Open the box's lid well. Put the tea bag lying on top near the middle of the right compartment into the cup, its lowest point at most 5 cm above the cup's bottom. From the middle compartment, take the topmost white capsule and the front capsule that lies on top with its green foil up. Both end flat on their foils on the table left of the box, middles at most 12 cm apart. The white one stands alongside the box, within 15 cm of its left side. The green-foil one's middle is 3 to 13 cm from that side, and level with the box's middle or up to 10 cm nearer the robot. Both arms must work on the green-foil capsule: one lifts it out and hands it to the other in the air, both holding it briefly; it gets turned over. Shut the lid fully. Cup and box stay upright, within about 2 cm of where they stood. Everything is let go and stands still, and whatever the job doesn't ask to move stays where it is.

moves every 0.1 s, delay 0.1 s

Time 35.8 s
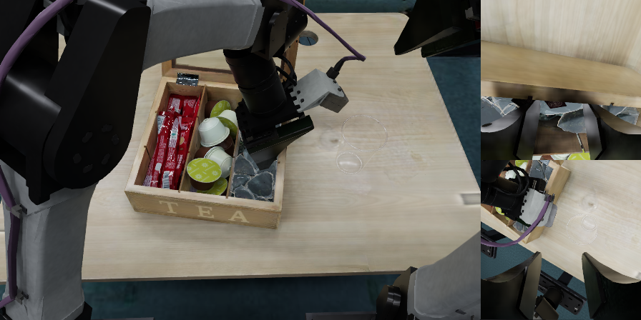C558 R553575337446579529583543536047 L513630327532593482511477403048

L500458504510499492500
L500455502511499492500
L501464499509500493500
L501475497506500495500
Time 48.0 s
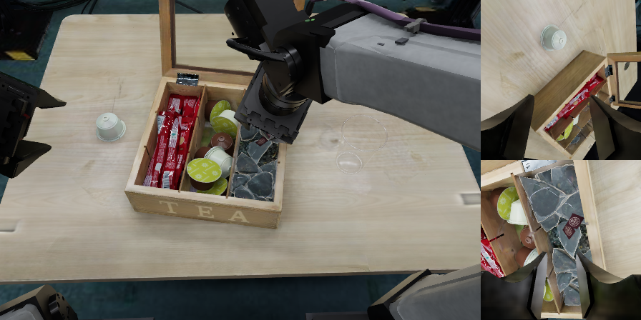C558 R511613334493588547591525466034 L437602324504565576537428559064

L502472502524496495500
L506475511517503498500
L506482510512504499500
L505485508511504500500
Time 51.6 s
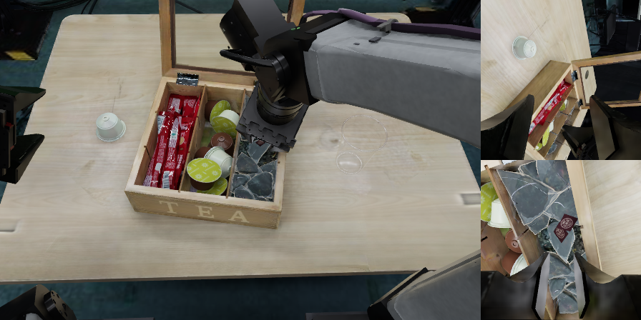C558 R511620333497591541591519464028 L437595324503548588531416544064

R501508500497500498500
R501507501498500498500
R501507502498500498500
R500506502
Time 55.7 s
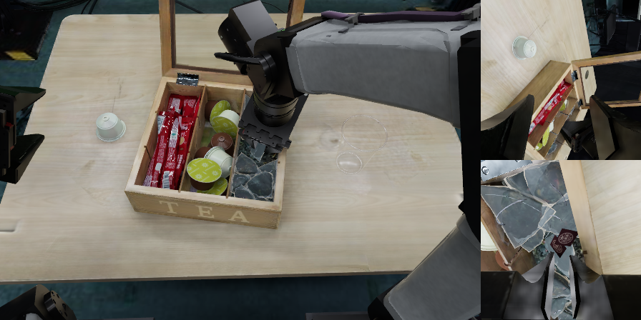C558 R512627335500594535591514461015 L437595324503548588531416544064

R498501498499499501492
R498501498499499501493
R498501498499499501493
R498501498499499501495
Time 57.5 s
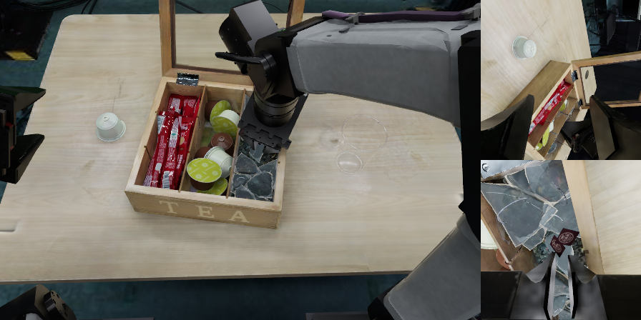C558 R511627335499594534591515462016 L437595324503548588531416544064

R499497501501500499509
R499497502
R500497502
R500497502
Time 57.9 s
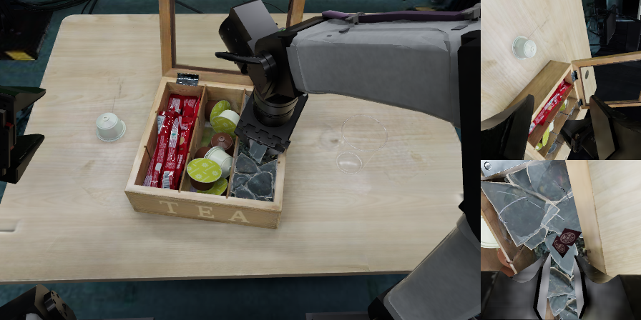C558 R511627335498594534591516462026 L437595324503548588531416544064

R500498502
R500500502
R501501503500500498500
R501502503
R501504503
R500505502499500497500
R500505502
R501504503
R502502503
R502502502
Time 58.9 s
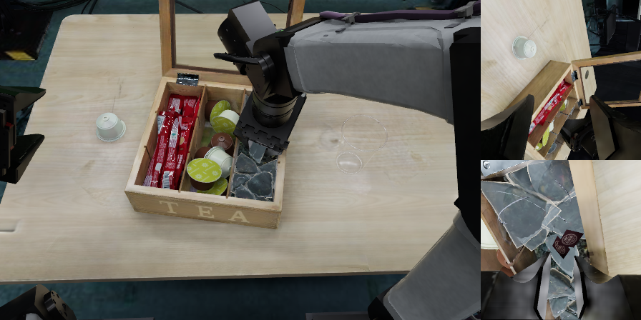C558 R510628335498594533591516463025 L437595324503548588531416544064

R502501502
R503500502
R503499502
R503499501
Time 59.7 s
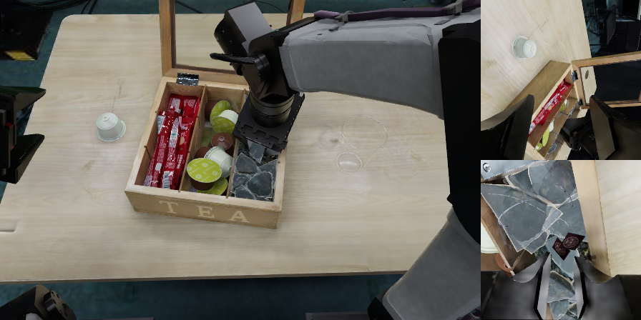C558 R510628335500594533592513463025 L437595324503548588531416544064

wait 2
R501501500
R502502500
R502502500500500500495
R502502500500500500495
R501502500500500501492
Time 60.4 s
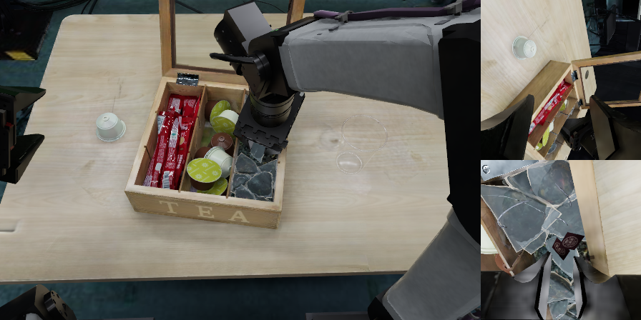C558 R511628336501594534592512462022 L437595324503548588531416544064

R499502500500500502492
R499502500500500502492
R499502500499500502492
R499502500499500502495
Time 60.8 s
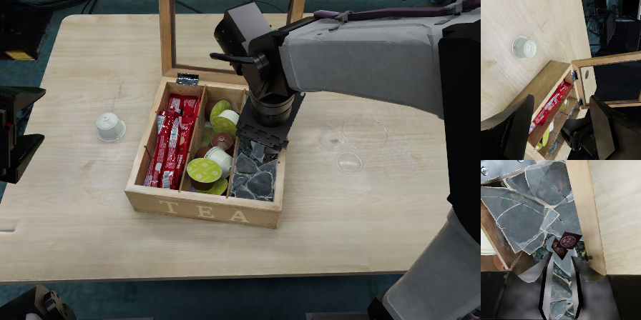C558 R511628336501594534592512462019 L437595324503548588531416544064

R499502500499500502495
R498502500500499502506
R498502499
R499502498
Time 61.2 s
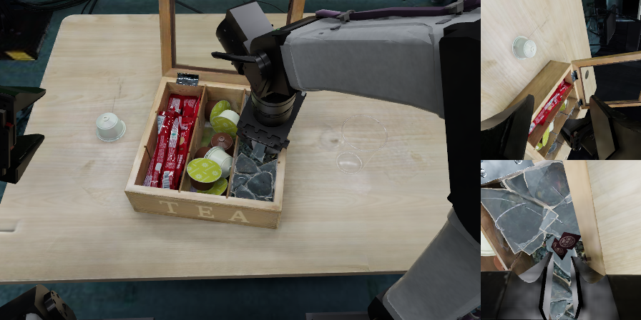C558 R511628336501594533592513462019 L437595324503548588531416544064

R499502498
R499502498
R499502498
R499501498
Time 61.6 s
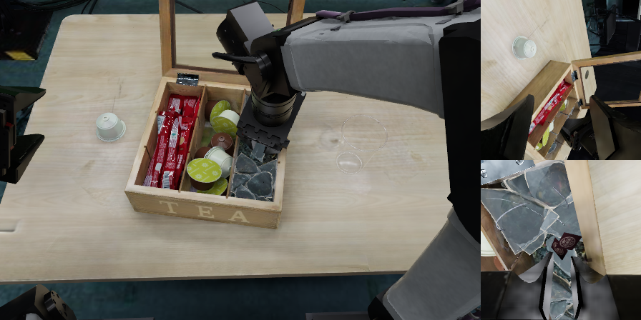C558 R511628336500594534592513462019 L437595324503548588531416544064

R500501498
R500500498
R500498498
R500497498501500500500
R500495497
R499494496
R499493495502499500500
R498492495
R497491494502498501500
R498490495
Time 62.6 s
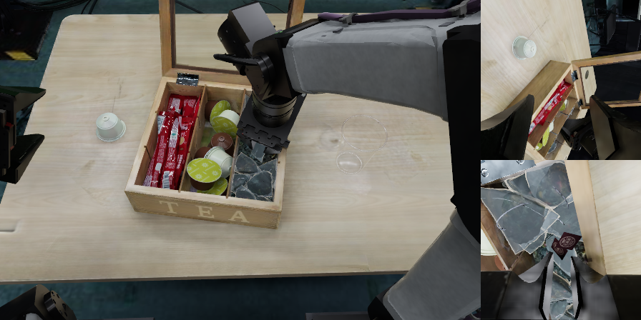C558 R511628336499594535592514463019 L437595324503548588531416544064

R498488494503498501500
R498486494503498501500
R498485495504499501500
R497484496504499501500
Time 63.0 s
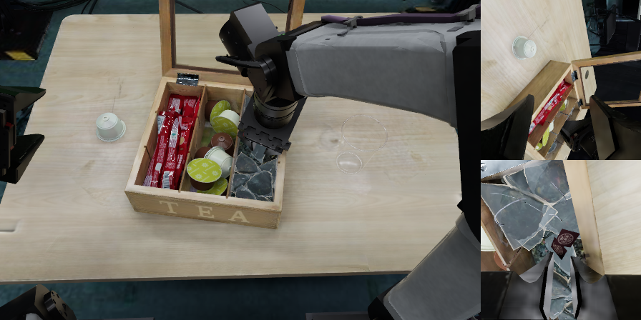C558 R511628335498594535592515463018 L437595324503548588531416544064

R497483498504499501500
R496483498504499501500
R496484499504499501500
R496485499504499501500
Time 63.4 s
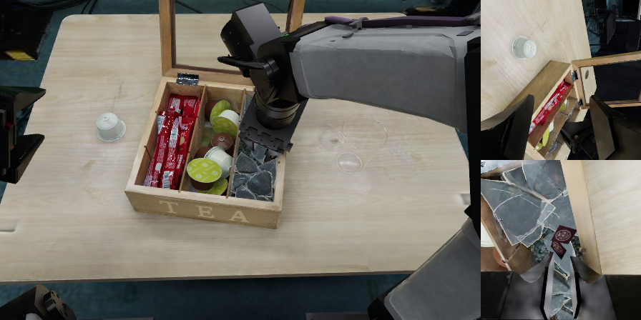C558 R512627334498593536592516463018 L437595324503548588531416544064

R496486499504499501500
R496486500504499501500
R495486500504499501500
R496487501503499501500
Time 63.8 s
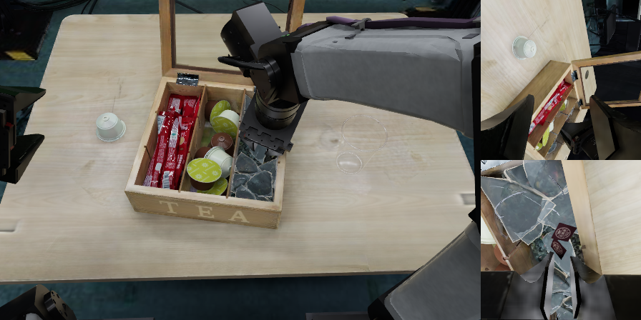C558 R511625334497593537592517464018 L437595324503548588531416544064

R498492501
R500496502
R500497503
R499497504
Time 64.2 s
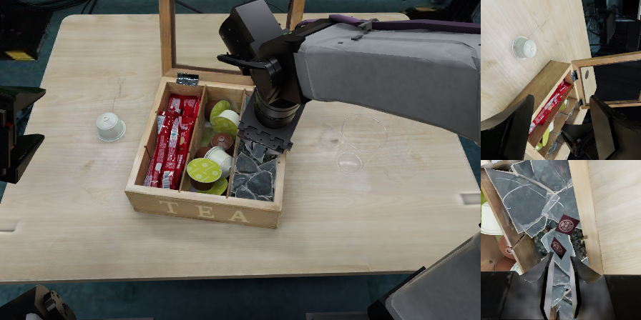C558 R511624333497593537592517465018 L437595324503548588531416544064

R498497504
R498497504
R498497503
R498498503
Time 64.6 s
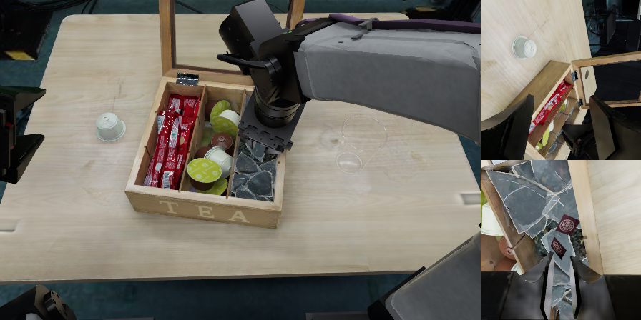C558 R511623334497592538592518465017 L437595324503548588531416544064

R499499501
hold
hold
R500500500500500500506
R500493500502500501500
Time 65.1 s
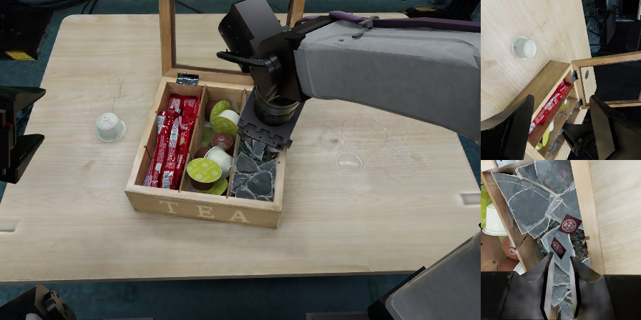C558 R511623334497592538592518465017 L437595324503548588531416544064

R500486500505500503500
R500471501509500505500
R500460500513500508500
R505459497512496506500
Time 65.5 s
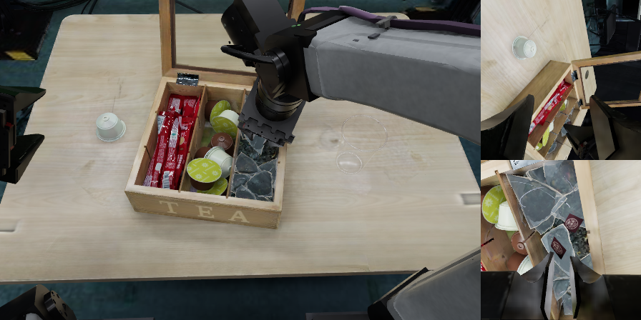C558 R510615335492588546591525467017 L437595324503548588531416544064

R510464493510493502500
R528482487501482492500
R543495483495472482500
R555501485491468479500
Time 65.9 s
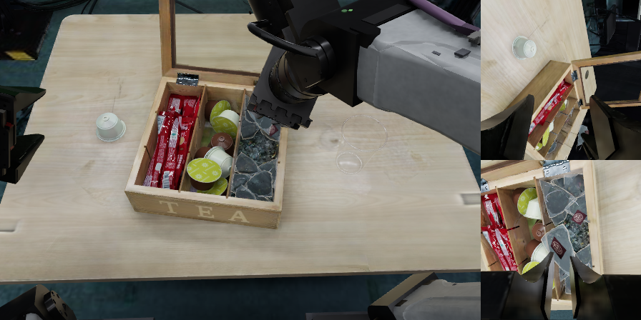C558 R516603333489584553594526479017 L437595324503548588531416544064

R555499486490465479500
R552495488490466483500
R550492490491466485500
R547495492491472489500
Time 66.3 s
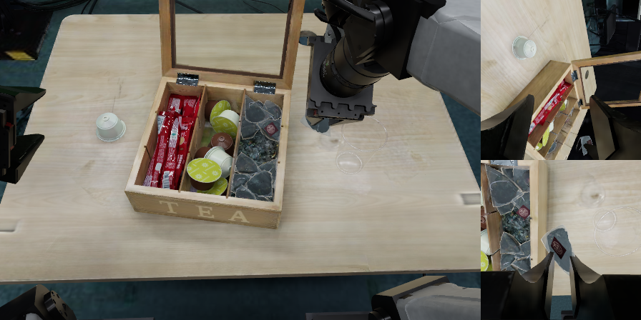C558 R535602331495590542600505503017 L437595324503548588531416544064

R543497494491477492500
R535504497491485496500
R528511500490491499500
R515515500491494501500
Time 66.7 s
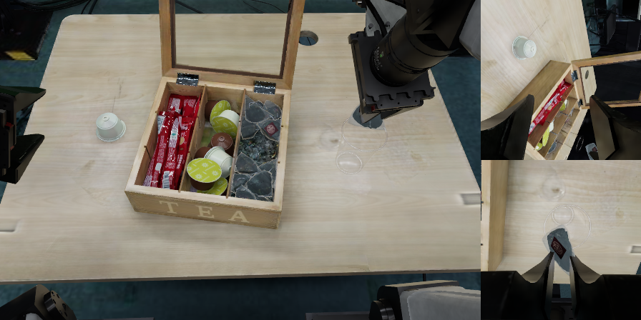C558 R549600330499593537599496515017 L437595324503548588531416544064

R504513499493495503500
R497508499496496503500
R496506500498497504500
R497506501498498504500
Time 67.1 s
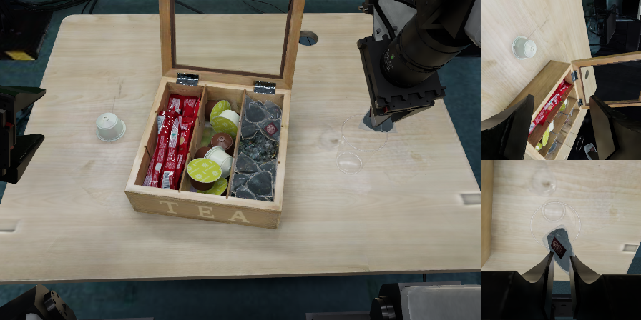C558 R551602330499595533598496517017 L437595324503548588531416544064

R497506501498498504500
R498506501498499503500
R498505501
R499503500
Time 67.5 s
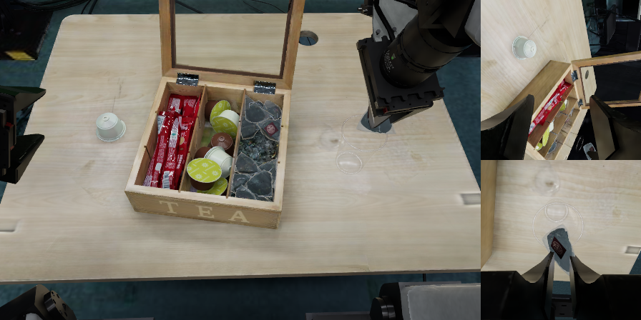C558 R550603330496595531598499519017 L437595324503548588531416544064

hold
hold
hold
hold
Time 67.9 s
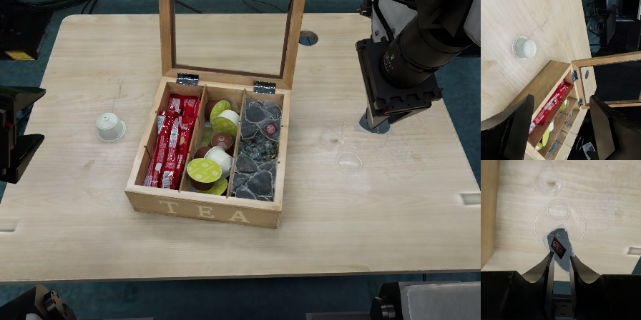C558 R550604330495595531598499519017 L437595324503548588531416544064

R499506502498499500500
R498511504496499500500
R498519504492499499500
R498523505491499499500
R498523506491499499500
R498522507491499499500
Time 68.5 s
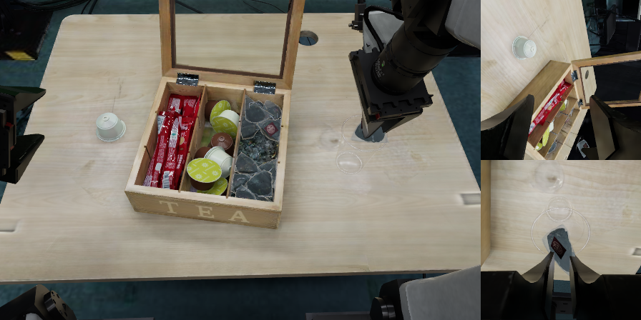C558 R550612330495598519598501519017 L437595324503548588531416544064

R498519508493499499500
R498517508494499499500
R499514507496499499500
R499512508496499499500
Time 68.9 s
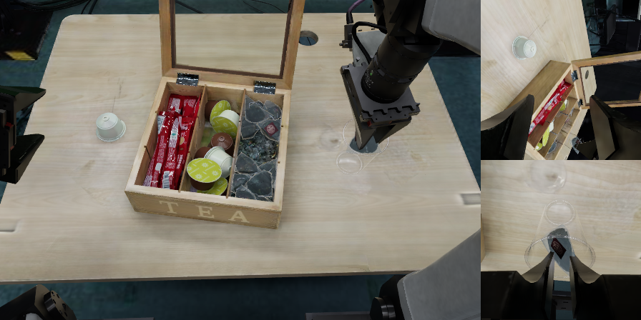C558 R550619330495600508598503519017 L437595324503548588531416544064

R498506507499499499514
R498502507500499499509
R498499505501499500505
R499498505
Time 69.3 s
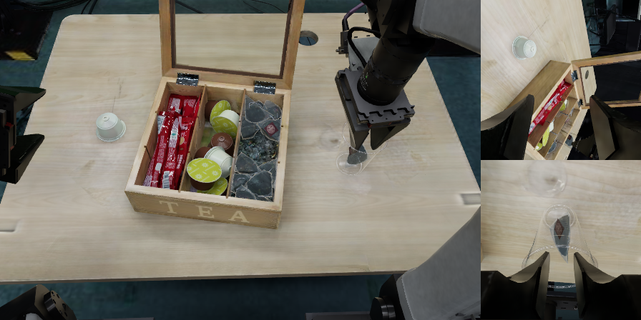C558 R550621331495600506598504519026 L437595324503548588531416544064

R498499505
R498499505
R498500503
R499500502
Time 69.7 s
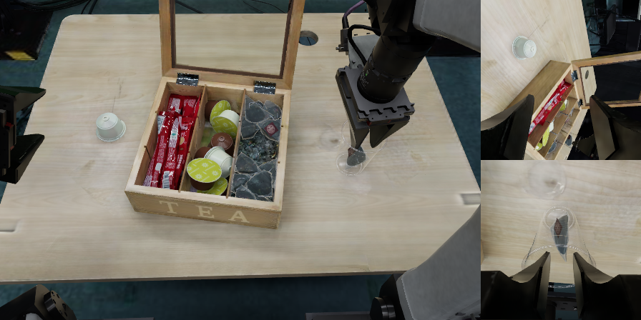C558 R550621332495600506598504519026 L437595324503548588531416544064

hold
hold
hold
R499490500505500500500
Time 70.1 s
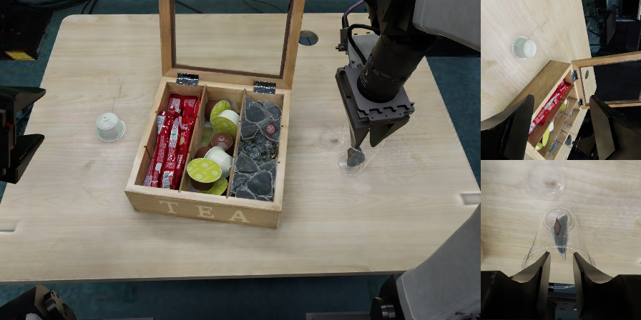C558 R550621332495600506598503519026 L437595324503548588531416544064

R499479499509500500500
R500465498515500500500
R500453496520500500500
R494449493523493500500
R488453491523487499500
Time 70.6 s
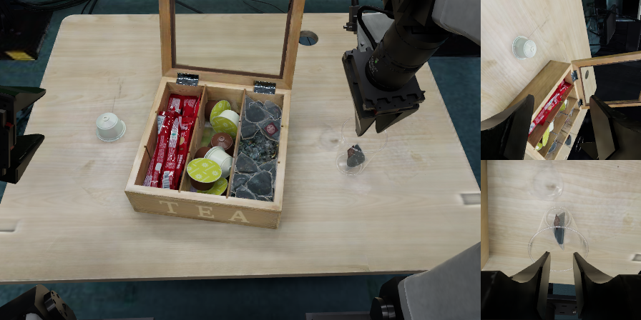C558 R550607333495597525598500520026 L437595324503548588531416544064

R465471491521466497505
R445486495521448495505
R430497496520438494509
R427499497521436493506
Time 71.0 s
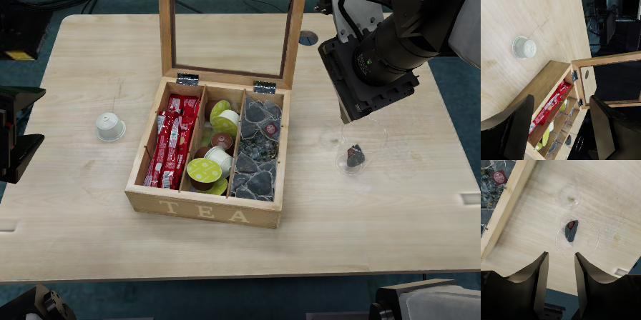C558 R535601329483591538580490559032 L437595324503548588531416544064

R428496497522439495509
R428494497523442496506
R439499496518453498507
R449506494513462498500
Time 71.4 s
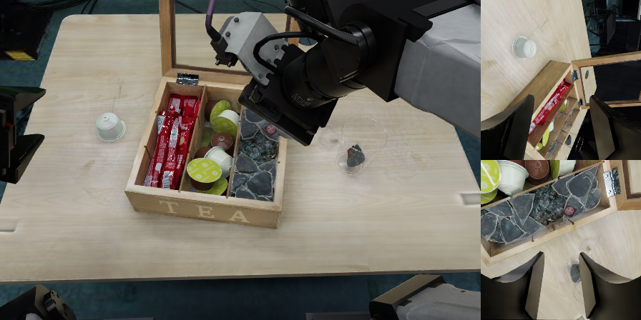C558 R512601325464586536530474592041 L437595324503548588531416544064

R469518496505476497500
R482529497498486495500
R493536499493494494500
R497538498491497494500
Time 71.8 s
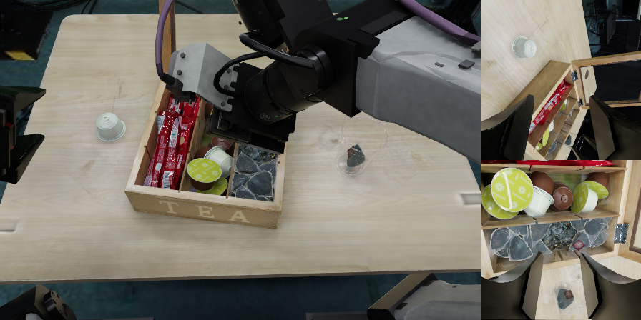C558 R505607324462588528510474596043 L437595324503548588531416544064

R498526498494498497500
R498514498
R498505498
R499503498
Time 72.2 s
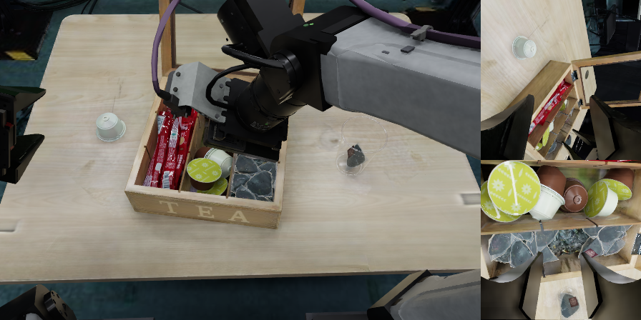C558 R505613324465591523508479597043 L437595324503548588531416544064

R499503497
R500503497
R500501498
R499498499
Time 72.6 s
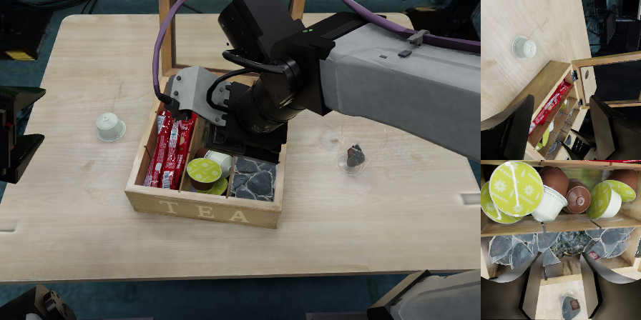C558 R505615323465591522508480598043 L437595324503548588531416544064

R500497500
R500496500
R500497500
R500498500
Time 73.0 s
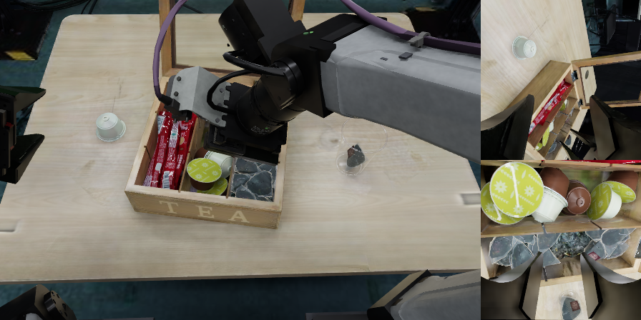C558 R504614323464591523508479597043 L437595324503548588531416544064

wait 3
R500503499499500499500
R501506498
R501508497498500498500
R501510497497500497500
R500510498497500497500
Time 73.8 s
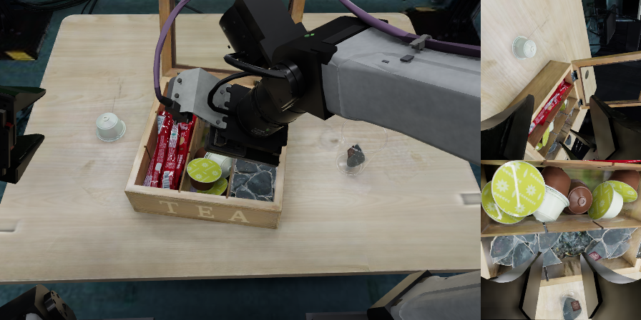C558 R504615323464591522508479598043 L437595324503548588531416544064

R500512498496500497500
R501515498495500496500
R501518498495500495500
R501517499495500495500
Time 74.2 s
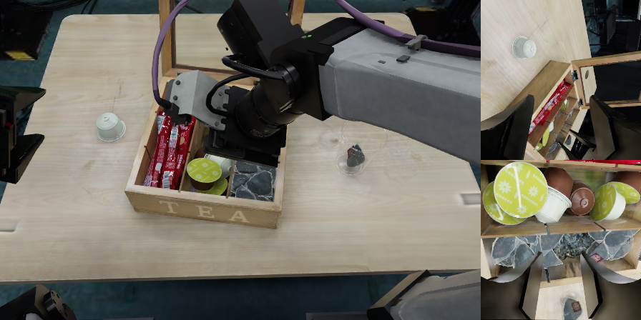C558 R504616322465591521507481598043 L437595324503548588531416544064

R501517499495500496500
R502517500495501496500
R502515500495501496500
R502516501495501496500
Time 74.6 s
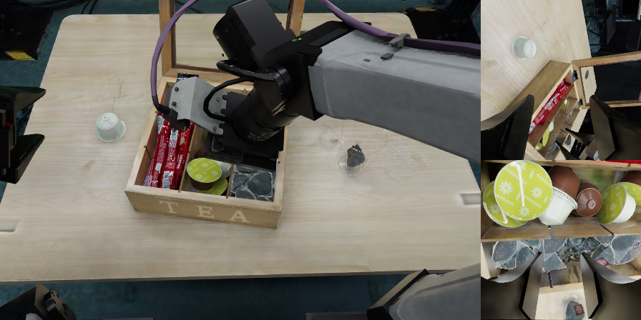C558 R504619322467593518506483598043 L437595324503548588531416544064

R501516501495501496500
R501515501495501496500
R501515502495501496500
R500514503496501496500
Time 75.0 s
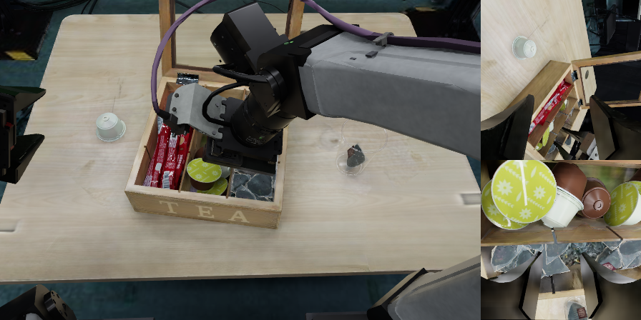C558 R504622321469594515506486599043 L437595324503548588531416544064

R500512503496501496500
R500509503497501497500
R500506503498501498500
R500503505
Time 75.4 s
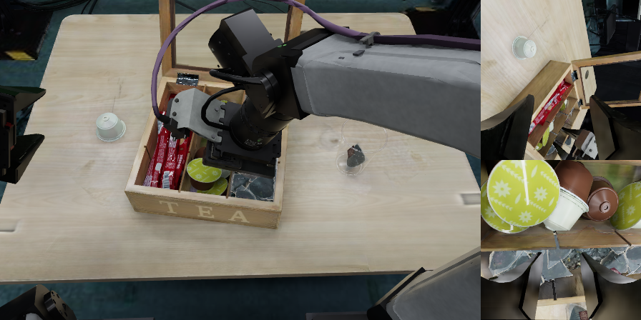C558 R505624321471595513505488599043 L437595324503548588531416544064

R500503507
R500503510499502498500
R500502513499503498500
R500502513499503498500
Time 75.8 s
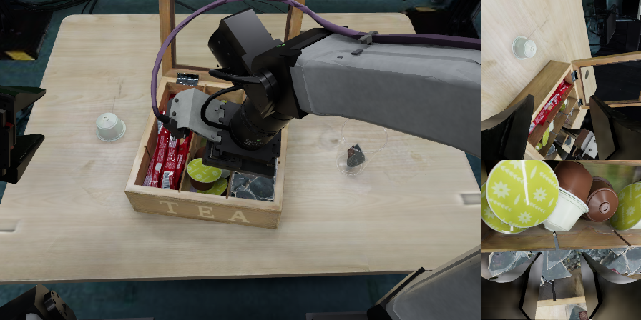C558 R504624322471595513505489599043 L437595324503548588531416544064

R502502514499503499500
R504503515499504498500
R504503514499504498500
R503502515499504498500
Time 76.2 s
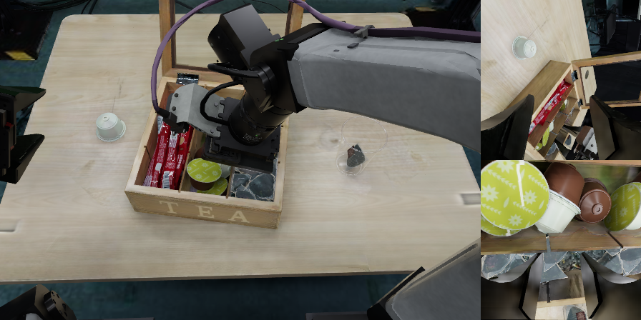C558 R504624324471595513507488599043 L437595324503548588531416544064

R503502516499504499500
R504502514499504499500
R503503511499503498500
R502503508499502498500
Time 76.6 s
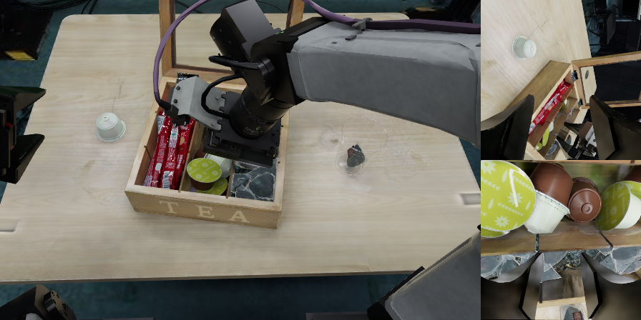C558 R505624326471595514509488599043 L437595324503548588531416544064

R502503508
R502503508
R502503508
R503503506
R503502503
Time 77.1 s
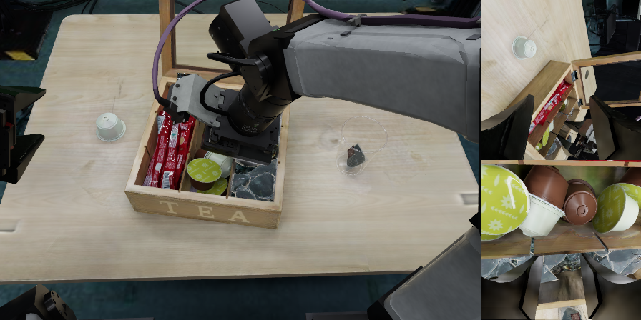C558 R504625328471595514509489599043 L437595324503548588531416544064

R503501501
R503501500
R503501499
R502501499
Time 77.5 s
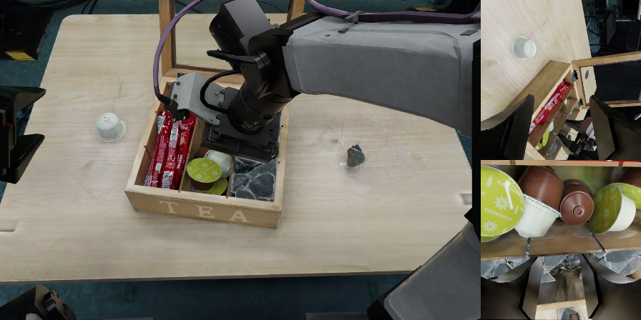C558 R504625328472595514510488599043 L437595324503548588531416544064

R502501498
R502501498
R501501498
R501501498
R501501498
R501501498
R500495497500500501500
R500490496502500502500
R500477495506499505500
R499464494510499507500
R494456487509494510500
